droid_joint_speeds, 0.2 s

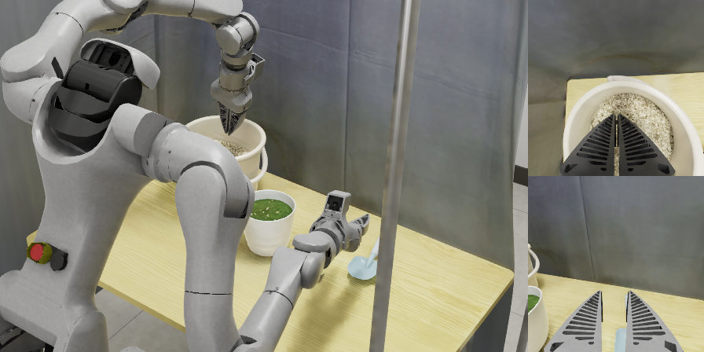R joints -83 -16 2 -134 14 -31 2, 526 -199 146, 92 19 -34, 20 -98 0, 44. L joints -56 19 130 -58 -160 53 51, 642 232 178, 22 25 -94, -5 -96 -27, 3. Camera -898 -911 1289, 69 47 -55, 56 -83 0

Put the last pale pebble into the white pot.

[0.00, 0.00, 0.00, 0.00, 0.00, 0.00, 0.00, 0.62, -0.39, 0.36, -0.08, -0.91, -0.35, -0.24, 0.16, 1.00]
